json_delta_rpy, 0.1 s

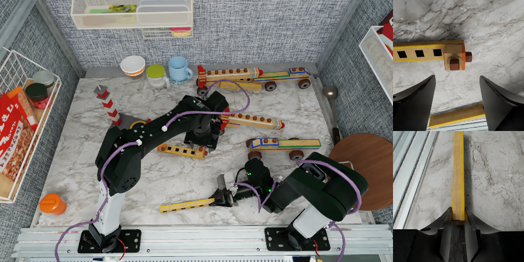R 122 -33 25, -15 95 -26, 99 15 -1, 16. L 304 -1 87, 25 -7 -96, -26 -97 0, 61. Camera -117 3 859, 54 1 -84, -1 -100 -2

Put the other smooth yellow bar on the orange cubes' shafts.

{"right": {"position": {"x": 0.4, "y": 1.0, "z": 7.1}, "rotation": {"roll": 0.0, "pitch": -0.1, "yaw": 0.5}, "grip": 0.00}, "left": {"position": {"x": 0.2, "y": 4.6, "z": 5.0}, "rotation": {"roll": -0.6, "pitch": 1.0, "yaw": 3.6}, "grip": 0.82}}
